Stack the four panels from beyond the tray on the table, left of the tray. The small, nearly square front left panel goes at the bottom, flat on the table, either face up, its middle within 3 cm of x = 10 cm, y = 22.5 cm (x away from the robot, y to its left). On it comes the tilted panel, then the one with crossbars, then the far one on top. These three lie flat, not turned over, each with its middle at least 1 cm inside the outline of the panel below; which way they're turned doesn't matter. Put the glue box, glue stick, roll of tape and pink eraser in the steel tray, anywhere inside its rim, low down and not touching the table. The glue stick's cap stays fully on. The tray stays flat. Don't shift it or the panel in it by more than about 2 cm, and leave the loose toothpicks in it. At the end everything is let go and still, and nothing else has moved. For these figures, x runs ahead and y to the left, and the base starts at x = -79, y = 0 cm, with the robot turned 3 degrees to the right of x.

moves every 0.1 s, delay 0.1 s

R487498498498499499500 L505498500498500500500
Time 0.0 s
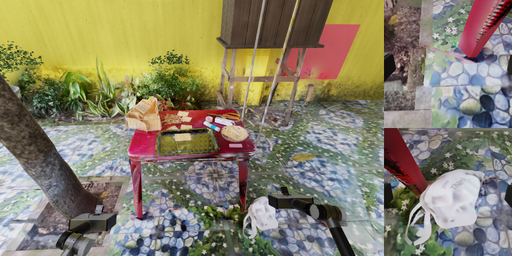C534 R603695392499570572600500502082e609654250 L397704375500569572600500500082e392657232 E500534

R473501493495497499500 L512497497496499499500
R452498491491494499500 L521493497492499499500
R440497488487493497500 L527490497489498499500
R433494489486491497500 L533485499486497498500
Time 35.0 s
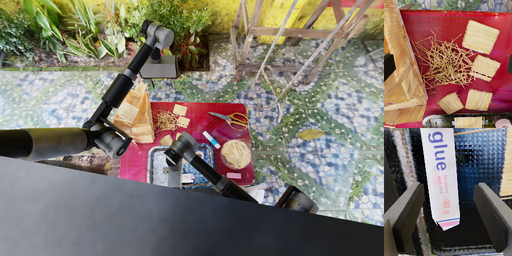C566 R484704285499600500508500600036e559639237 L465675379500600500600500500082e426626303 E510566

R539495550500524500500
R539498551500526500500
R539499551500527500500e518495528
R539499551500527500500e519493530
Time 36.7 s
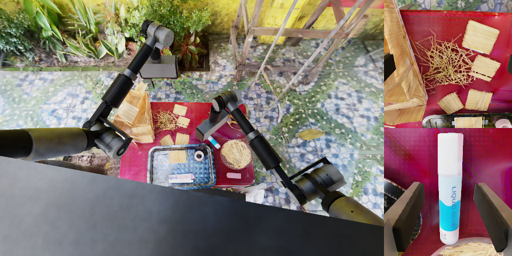C566 R520712332499600501576500565036e573634259 L465675379500600500600500500082e426626303 E510566

R502516499
R500511499500500500494
R500507499500500500494e504498505
R500503500500500500487e505498505
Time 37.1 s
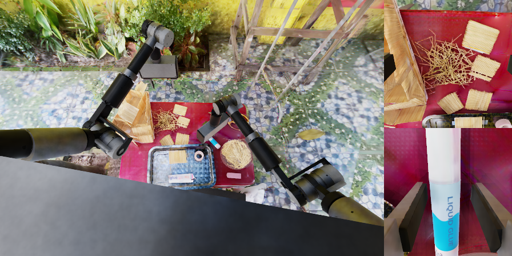C566 R520718332499600501577501564031e573634259 L465675379500600500600500500082e426626303 E510566

R502501501500500499487
R500500501500500500488
R500500500500500500494
R501500500500500500494
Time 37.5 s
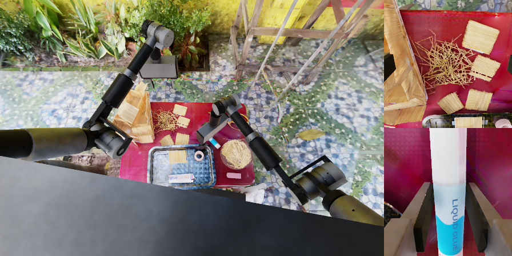C566 R520718331499600500577501564021e574633260 L465675379500600500600500500082e426626303 E510566

R500487500500500500494
R500475500500500500504
R500473502
R500475502
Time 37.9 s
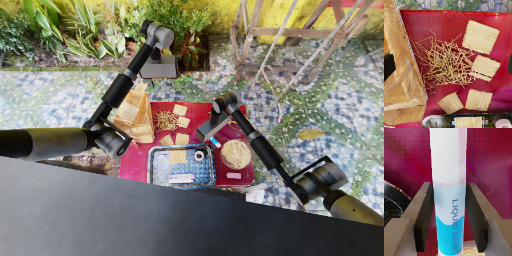C566 R520712331499600500577501564021e575634260 L465675379500600500600500500082e426626303 E510566

R500487501
R500497501
hold
hold
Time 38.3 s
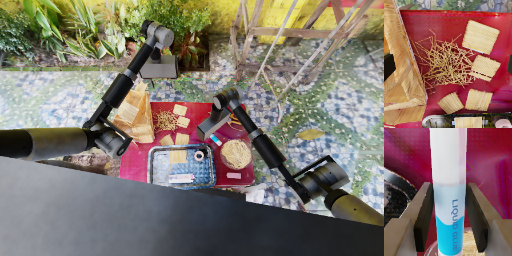C566 R520707331499600500577501564021e575634260 L465675379500600500600500500082e426626303 E510566

hold
R492499492500496500500
R485499484500492500500
R473499470500482500500
R465499461500473500500
R461499457500468500500
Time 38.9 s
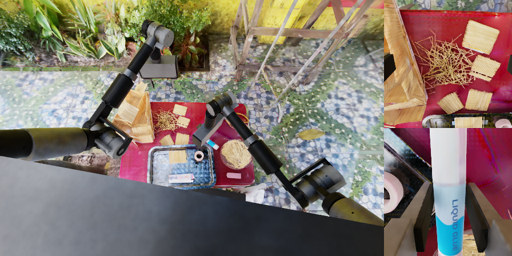C566 R513707323500600500562500578021e573635257 L465675379500600500600500500082e426626303 E510566

R461498457500465500500e494501495
R460499456500466500500e491500495
R460499457500468500500
R466505463500477500500
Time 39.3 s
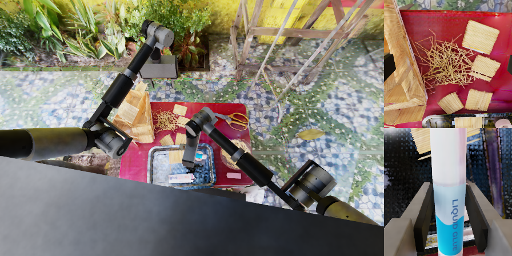C566 R496707304500600500516500599021e570636254 L465675379500600500600500500082e426626303 E510566

R475512472500485500500
R486519485500492500500
R497524495e488503483
R500517498e489503482
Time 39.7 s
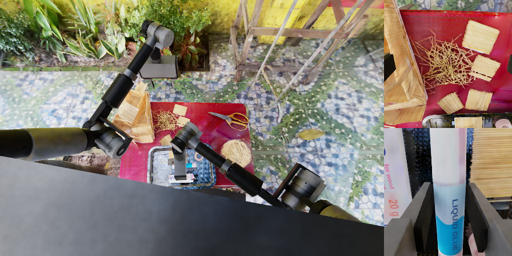C566 R487713295500600501496499600021e564636250 L465675379500600500600500500082e426626303 E510566

R499511496
R499506498499500500514
R500503499500500500510
hold
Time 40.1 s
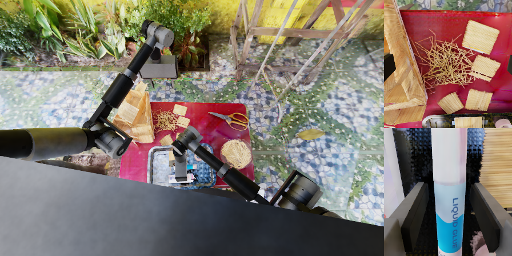C566 R487717294500600500496500600031e562637246 L465675379500600500600500500082e426626303 E510566

hold
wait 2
R500486500
R500474500
R508468499500501500507
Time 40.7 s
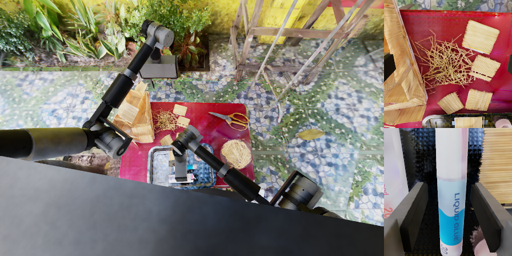C566 R487714293500600500495500600031e563637246 L465675379500600500600500500082e426626303 E510566

R517466498500502500507
R539478495500503500500
R557490491500504500500e546519479
R566498489500505500500e553518473
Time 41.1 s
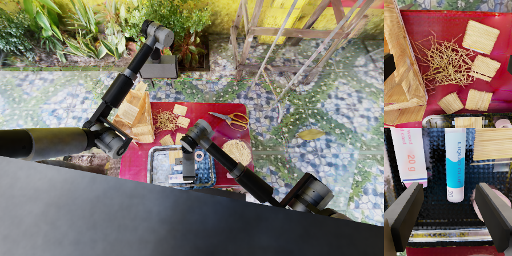C566 R498702292500600500499500600037e573640244 L465675379500600500600500500082e426626303 E510566

R570503488500505500500
R571504488500505500500
R571506488500505500500
R556514490500503499500
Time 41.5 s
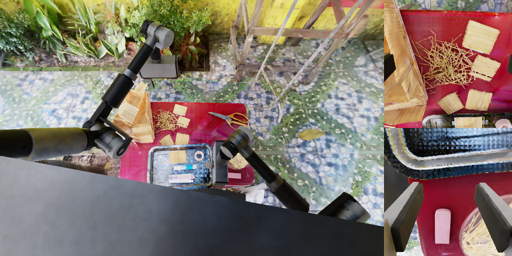C566 R527702287499600500506500600037e595646233 L465675379500600500600500500082e426626303 E510566

R542521493500502499500
R521519495
R507517498
R500509500
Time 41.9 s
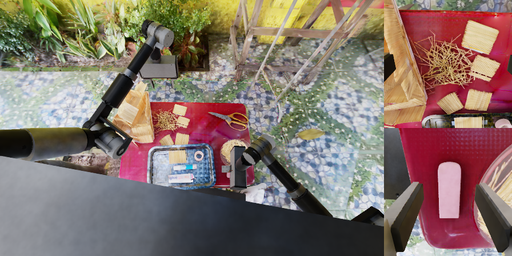C566 R541710285499600501509499600037e608647226 L465675379500600500600500500082e426626303 E510566

R500502499
hold
hold
R497502500500501500500
R495504500500502500500
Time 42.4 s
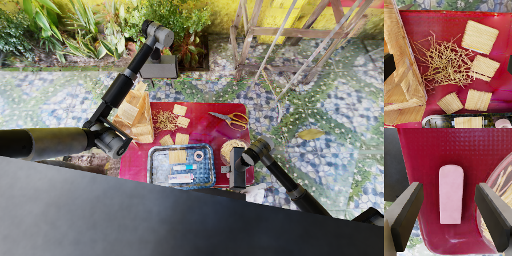C566 R541711284500600500509500600037e607647225 L465675379500600500600500500082e426626303 E510566

R497507500
R499510500
R500511499
R500511499
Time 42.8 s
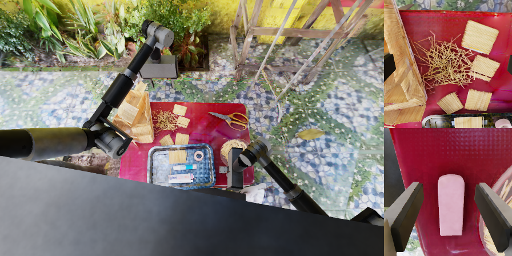C566 R540715285499600500511500599037e606647225 L465675379500600500600500500082e426626303 E510566

R500508500
R500505500
R500503500
R500503500
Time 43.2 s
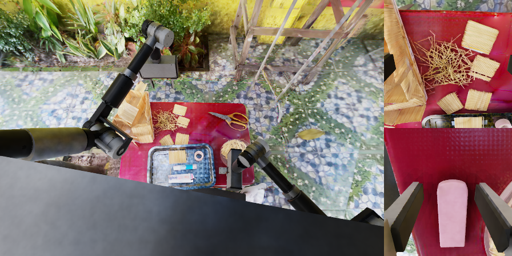C566 R540718285499600500511500599037e606647224 L465675379500600500600500500082e426626303 E510566

R500502500500500500494
R500501500500500500494
R500500500500500500487
R500500500500500500487
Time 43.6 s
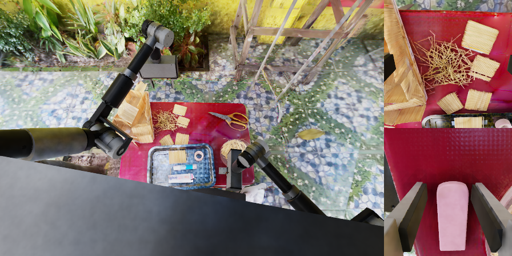C566 R540719285499600500511500599027e606647224 L465675379500600500600500500082e426626303 E510566

R500500500500500500488
R500499500500500500488
R500499500500500500494
R500500500500500500494
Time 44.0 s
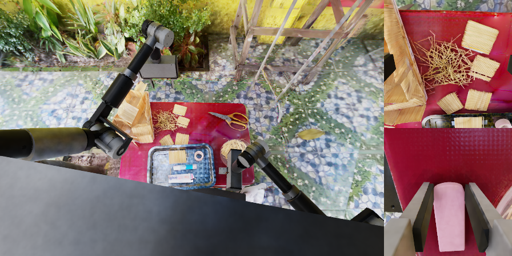C566 R540719285499600500511500599022e606647224 L465675379500600500600500500082e426626303 E510566

R500488500500500500494
R500475499500500500504
R499473501
R499475502
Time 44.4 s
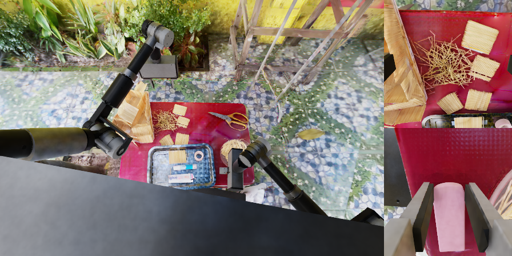C566 R540711284500600500510500599022e606647225 L465675379500600500600500500082e426626303 E510566

R499486501
R500497501
hold
hold
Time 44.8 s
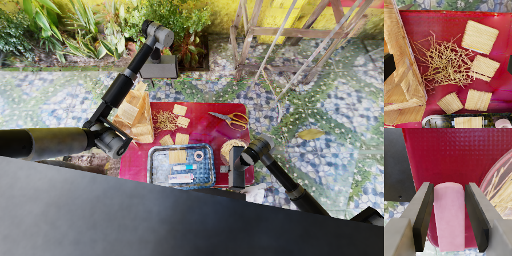C566 R540708284500600500510500599022e605647225 L465675379500600500600500500082e426626303 E510566

R489499503500513500500
R478498505500527500500
R471497505500535501500
R471498505500540501500
R473498504499542500500
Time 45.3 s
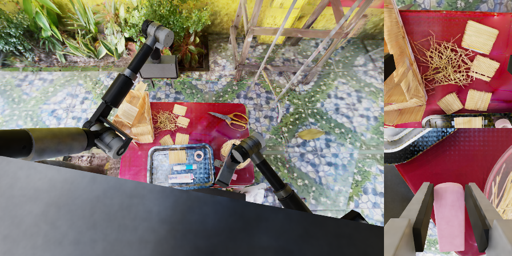C566 R530707287500600501559499581022e590648223 L465675379500600500600500500082e426626303 E510566

R473498504499542500500
R473498505500542501500
R471498504500542501500
R469503504500541501500
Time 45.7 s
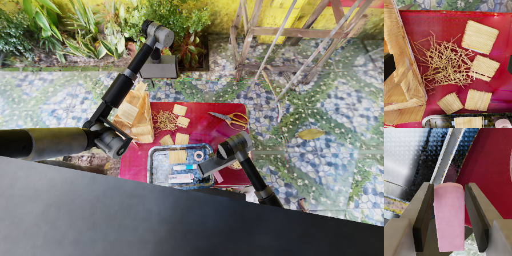C566 R521707290500600501594500535022e574646219 L465675379500600500600500500082e426626303 E510566

R468507505500539501500
R480517502499520501500e489496507
R490525500499503500500e508502512
R500520501
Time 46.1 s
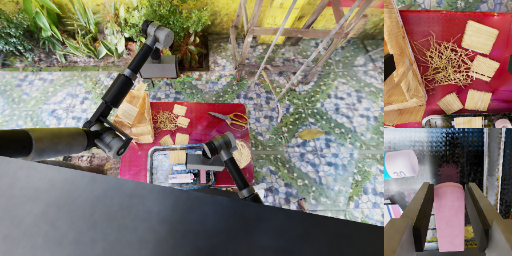C566 R511712291499600501600501493022e562643218 L465675379500600500600500500082e426626303 E510566

R500512500
R500506500500500500514
R500503500500500500512e511503507
Re511503507
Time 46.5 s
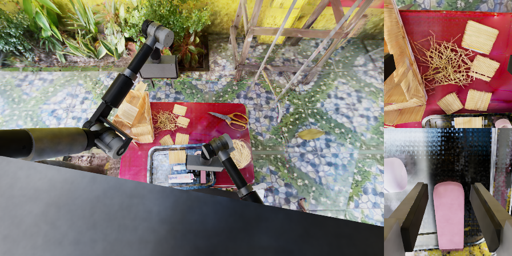C566 R510717292499600501600501493032e564644220 L465675379500600500600500500082e426626303 E510566

hold
hold
hold
R500489500 L500505488500498500500
R500477500 L500510477500495500500
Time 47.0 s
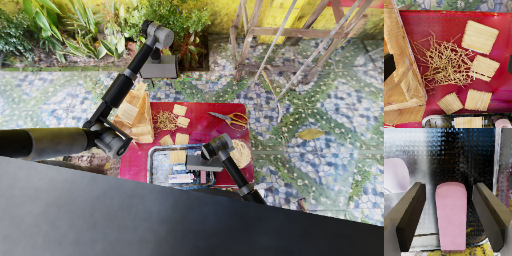C566 R511717291499600500600501493033e566644222 L465675378500600501600500501082e426627301 E510566

R503466503501500501540 L500520458499489500500
R507459504500500501540e510501510 L500526444499483500500e487529455
R522464510500500500523e519503516 L500530436499480500500e483529449
R537471517501500499509 L499529437500480501500
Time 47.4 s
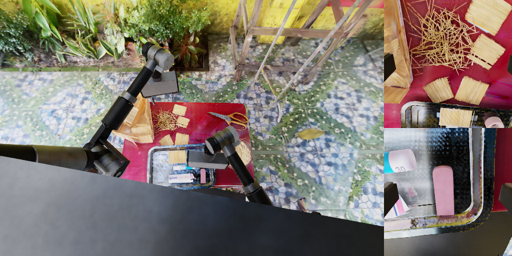C566 R513703292499600500600501493076e569644224 L465683360500600500598500521082e424637286 E510566

R543478519 L500536438499480500500
R546484520 L500541441499480500500e486517444
R547486519 L499543457499485500500e479511463
R546487519 L499543476499492500500
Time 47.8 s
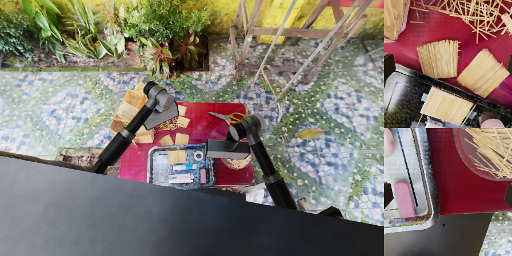C566 R532694300500600500600500493082e579646229 L465699335500600500587500549082e420645263 E510566

R534490515 L498532488499496501500
R524493510 L498521495
R512496505 L499509499e488501506
R504499502 L499502499e489500507
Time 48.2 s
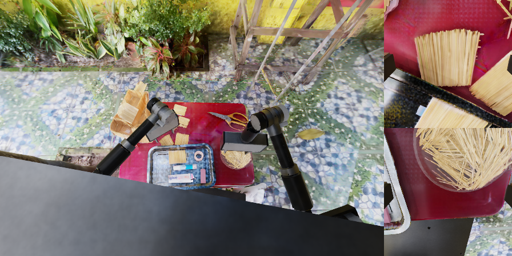C566 R545690305500600500600500493082e586646232 L465711331499600499584501554082e416647258 E510566

hold
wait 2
L500501501
L499504502500499500500
L499508501
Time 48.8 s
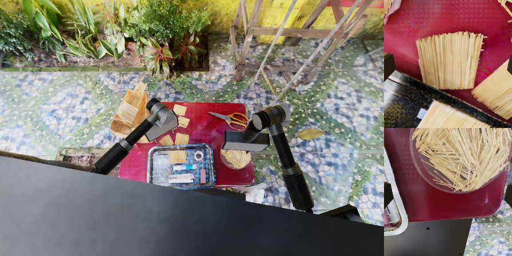C566 R545690305500600501600500493082e587646232 L464712331499600500584501554082e413647259 E510566

L499511500e487500506
L499513499e485500508
L497514501
L499510500
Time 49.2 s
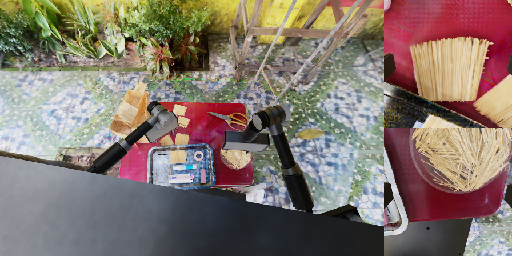C566 R545690305500600501600500493082e587646232 L464717331499600500583501555082e410647261 E510566

L500506500
L500503500
Le494500503
Le494500503
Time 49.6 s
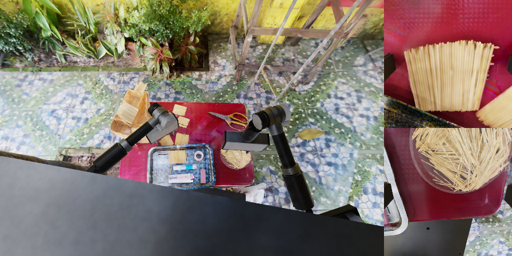C566 R545690305500600501600500493082e587646232 L464719331499600499583501555082e409647261 E510566

hold
hold
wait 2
L500501500
L500502500500500499495
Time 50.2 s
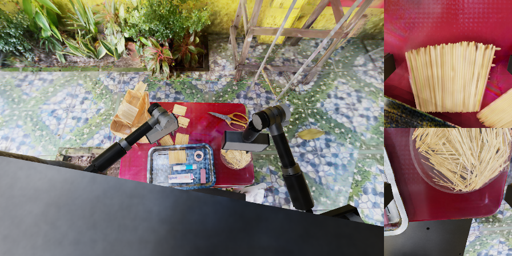C566 R545690305500600501600500493082e587646232 L464719331499600500583501555082e408647262 E510566

L500502500500500499495
L500502500500500500489
L500501500500500500489e495499504
L499500499500500500489e495499503
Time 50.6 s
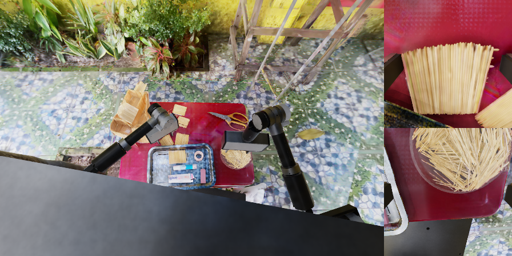C566 R545690305500600501600500493082e587646232 L464720331500600500583500555069e408647262 E510566

L499500500500500501489
L500500500500500500489
L501499500500500500489
L500500500500500500489
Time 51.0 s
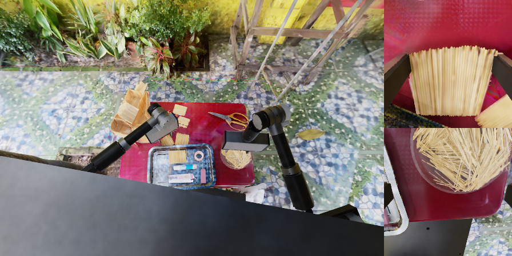C566 R545690305500600501600500493082e587646232 L464720332500600500583500556057e407647263 E510566

L500500500500500500495
L500500500500500500495
L500498504500500500495
L500497508500500500505
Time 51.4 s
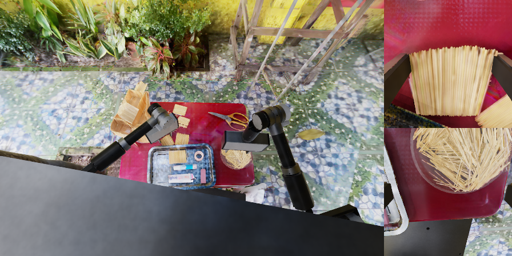C566 R545690305500600501600500493082e587646232 L464720332500600500583500556057e407647264 E510566

L501497510
L501496512
L501497513
L500499514e498496516
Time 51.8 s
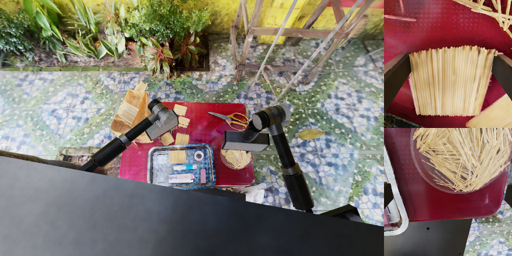C566 R545690305500600501600500493082e587646232 L464719336500600500583500556057e408646267 E510566

L500492510e496497513
L499485506
L501483503
L501484501
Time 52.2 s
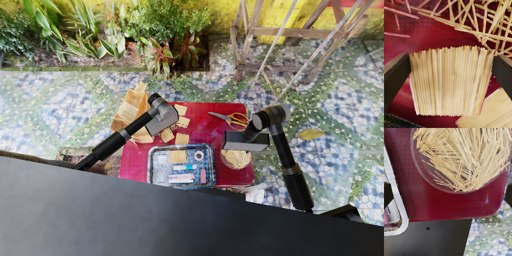C566 R545690305500600501600500493082e587646232 L464715339500600499583501555057e407645271 E510566

L501491501
L500498500
hold
hold
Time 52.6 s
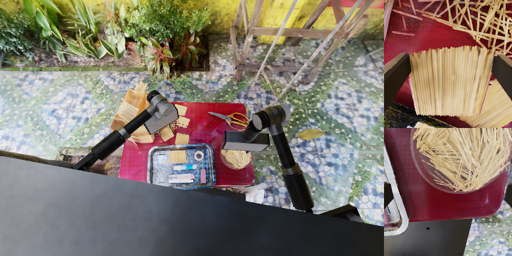C566 R545690305500600501600500493082e587646232 L464712340500600500583500555057e407645271 E510566

L499498487
L499495475
L493495456
L486494444
L474495445
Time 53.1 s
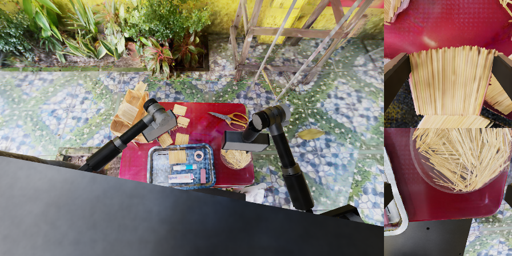C566 R545690305500600501600500493082e587646232 L462709327500600500583500556057e403647261 E510566

L461498449
L449501461
L442503470
L442507476e459489461
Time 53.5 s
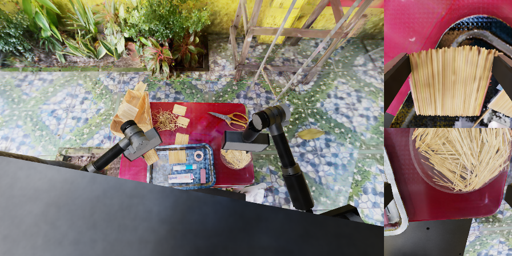C566 R545690305500600501600500493082e587646232 L445709308500600500583500556057e387647242 E510566

L443509480e462486463
L463517486
L481524493
L492519496
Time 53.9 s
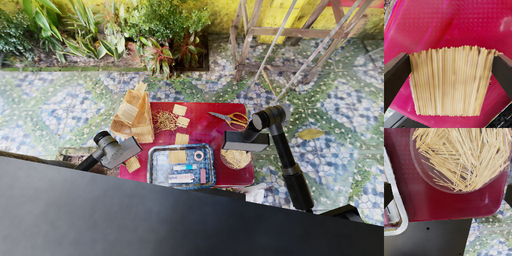C566 R545690305500600501600500493082e587646232 L426714302500600500583500556057e373643230 E510566

L496513498
L499507500500500500514
L499503500500500500512
hold
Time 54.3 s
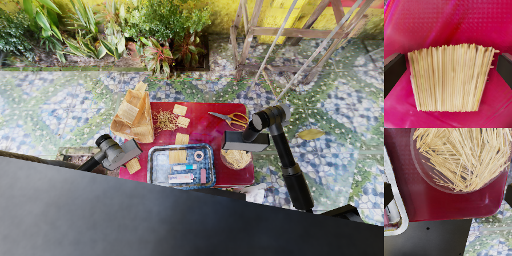C566 R545690305500600501600500493082e587646232 L425719301500600500583500556068e372642229 E510566

hold
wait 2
L500489500
L500478500
L513477506500504500514
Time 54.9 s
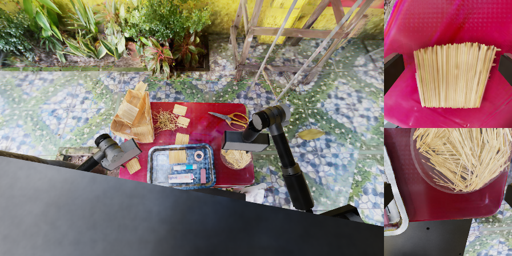C566 R545690305500600501600500493082e587646232 L424715301500600500583500556069e373643231 E510566

L525479512500507500514
L542483522501512500500
L555488529501517499500
L561491531500520499500e542509549
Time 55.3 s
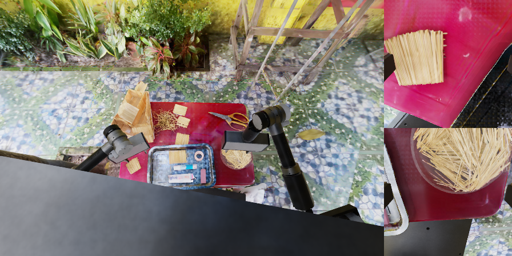C566 R545690305500600501600500493082e587646232 L437709307499600500590501543082e379646241 E510566

L559492532501522500500e543505549
L561492532501522499500
L558494531500521500500
L558495531500519500500
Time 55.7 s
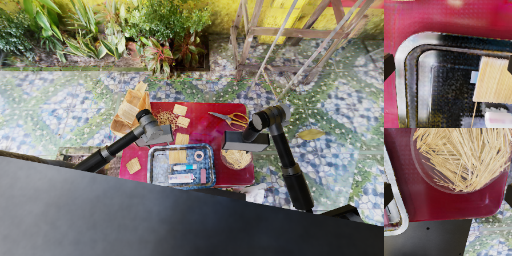C566 R545690305500600501600500493082e587646232 L465706321499600499600501508082e399646264 E510566

L558495531501518500500
L545503523501512500500
L532511517500507499500
L515514508500504500500
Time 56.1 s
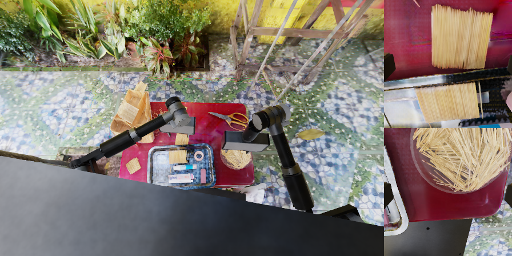C566 R545690305500600501600500493082e587646232 L484707330500600500599500489082e411643278 E510566

L504514502
L500508500
hold
hold
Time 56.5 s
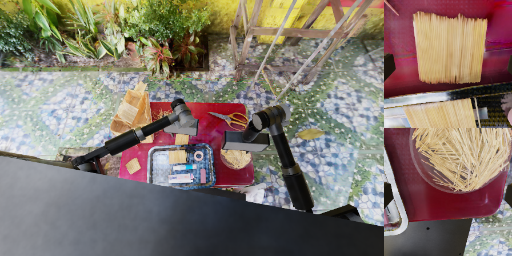C566 R545690305500600501600500493082e587646232 L485712331499600500599501487082e414642280 E510566

hold
L500507499
L499514498
L498514498
L499513499
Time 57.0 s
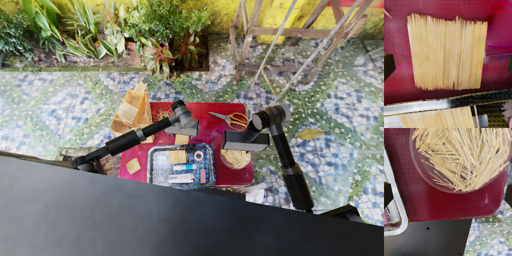C566 R545690305500600501600500493082e587646232 L486716331500600500599500487082e414642279 E510566

L500509500
L500506500
L500503500e496499504
Le495499504
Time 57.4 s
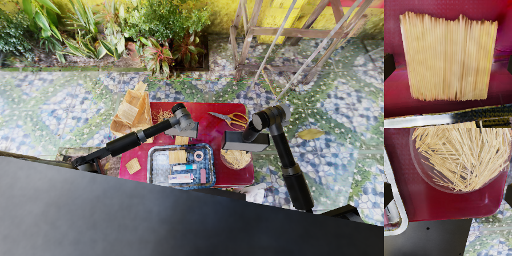C566 R545690305500600501600500493082e587646232 L486719331499600500599501487082e414642279 E510566

hold
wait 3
L500501500
L500502500
L500503500500501499495
